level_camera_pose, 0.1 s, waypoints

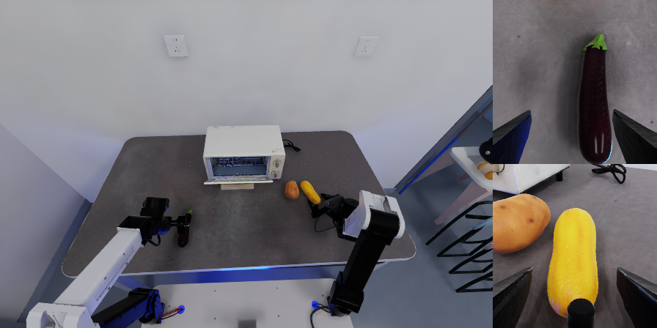R 323 822 502, -42 36 83, 90 1 44, 75. L -288 751 338, 1 90 44, 100 -3 4, 71. Camera 848, 0 75 66, 100 0 0
R581706375458536583590501544075 L428688335501590544600497504071

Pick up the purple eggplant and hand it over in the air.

R581706375458536583589502545076 L433687335513589545599486499072
